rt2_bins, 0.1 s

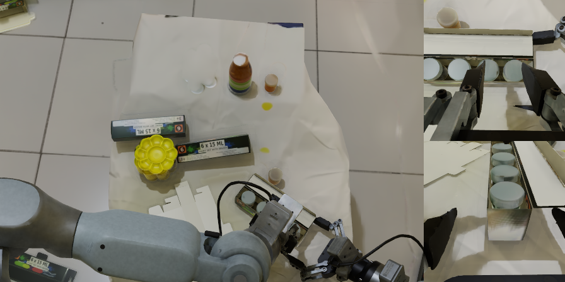R 435 -175 -27, 52 80 -31, 84 -54 0, 92. L 442 -152 42, 48 -33 -81, -56 -83 1, 36. Camera 125 -22 1113, 41 3 -91, 7 -100 0

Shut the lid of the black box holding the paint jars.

0 128 128 130 128 128 128 1 131 138 133 128 128 128 158
